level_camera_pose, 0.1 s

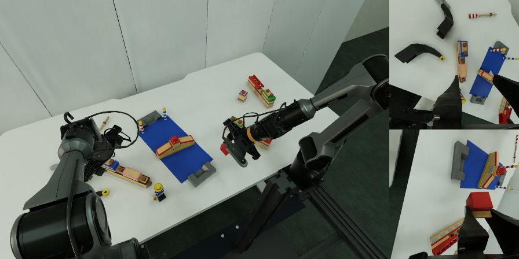R 127 683 485, -42 85 31, -65 -52 55, 31. L -261 615 390, -6 95 32, 42 -27 87, 74. Camera 804, 0 78 63, 100 0 0
R532671371458585531435448555031 L435654347494595532542473587074

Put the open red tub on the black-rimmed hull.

R519656368425565513459439568000 L452642349519584551564450558074
